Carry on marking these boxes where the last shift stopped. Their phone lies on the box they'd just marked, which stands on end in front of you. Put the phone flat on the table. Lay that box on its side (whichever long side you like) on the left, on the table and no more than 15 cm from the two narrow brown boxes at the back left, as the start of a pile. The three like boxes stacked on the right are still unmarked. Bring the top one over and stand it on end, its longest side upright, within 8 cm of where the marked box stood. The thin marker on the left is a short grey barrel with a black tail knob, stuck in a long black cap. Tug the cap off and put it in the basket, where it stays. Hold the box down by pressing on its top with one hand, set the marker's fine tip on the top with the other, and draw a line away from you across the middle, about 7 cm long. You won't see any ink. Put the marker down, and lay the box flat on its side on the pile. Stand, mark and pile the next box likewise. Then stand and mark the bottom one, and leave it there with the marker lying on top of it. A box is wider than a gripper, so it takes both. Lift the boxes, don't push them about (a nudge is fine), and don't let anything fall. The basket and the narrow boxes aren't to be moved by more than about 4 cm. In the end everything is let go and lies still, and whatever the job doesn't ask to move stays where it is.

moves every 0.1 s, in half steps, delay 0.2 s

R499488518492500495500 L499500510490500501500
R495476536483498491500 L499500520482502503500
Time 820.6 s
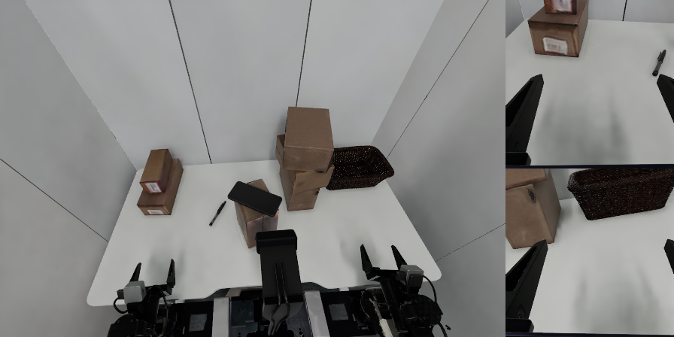C549 R593665318500499600599513500097 L424670309490506599599497510097

R493464566471496486500 L497502536467502506460
R490456583465496481500 L500502548459504507460
R478450603461488479500 L496506558453502507460
R472444612461484479500 L495508562451502506464
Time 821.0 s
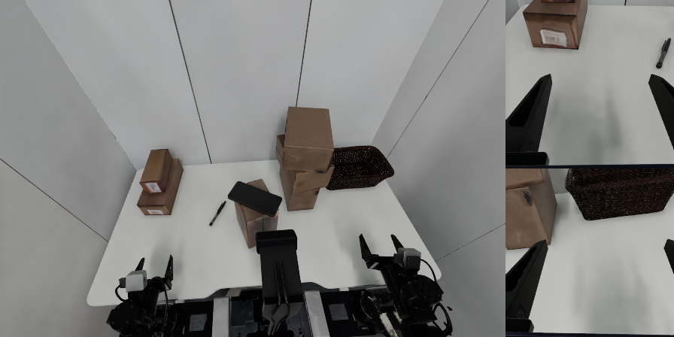C549 R592658328500513599600505500097 L424670315491522597600502509064

R458450599467480482500 L501514568450506504477
R436454581471470486500 L507518573448512504491
R402454553475458490500 L516526575446516504500
R381450535479450492500 L524526578446518502500
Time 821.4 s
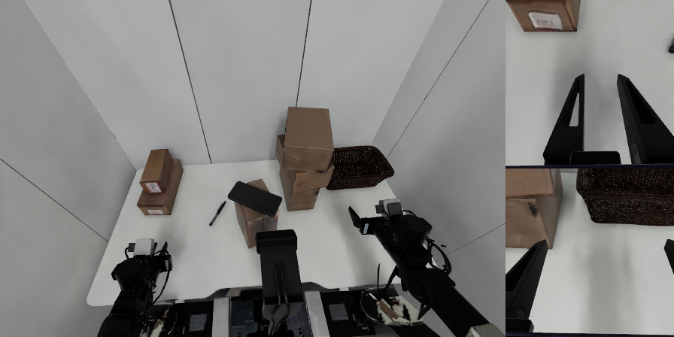C549 R584648347489536592599493515097 L424672327493551586600508503029

R369452514481446493500 L542526577446522500500
R367450504482448495500 L552524576448522500500
R363452502484450495500 L563520575452524502500
R363456506486454495500 L567518573454522503500
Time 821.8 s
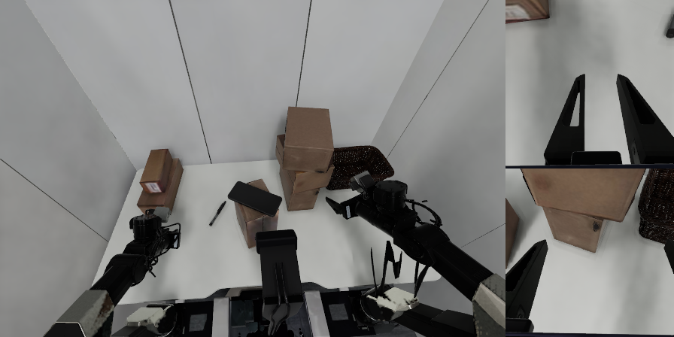C549 R560639350461550578587493548097 L431677341502578562599508487029

R361466508486456493500 L567518571458520503500
R361474510486458493500 L567520567462518503500
R359488509488460493500 L570528559464518505500
R357500509490462493500 L572534556465516507500
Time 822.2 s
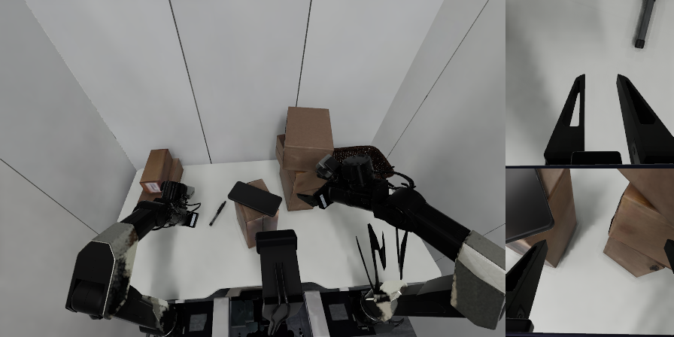C549 R531630352441558556567496575097 L445680354507594533595504470029

R359520504490464493500 L567544545467514508500
R364534498490466493500 L561550537471514508500
R404542495492478493500 L539546521482508505500
R440542496494486496500 L521540512490504501500
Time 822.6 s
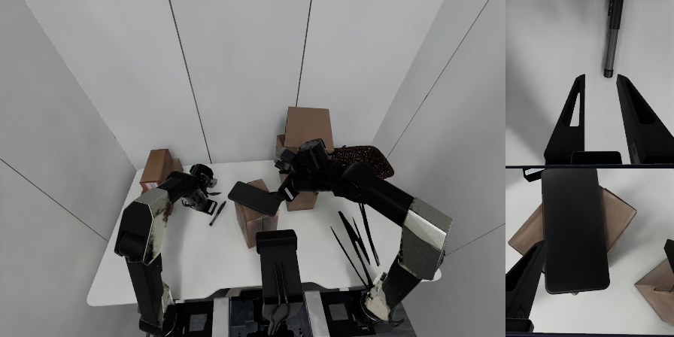C549 R508632352433563539549499587097 L456686361504599514592502461029

R474536494498494498500 L508530503
R490530495 L502528502
R498524494 L500516500
R500510496 L498508498
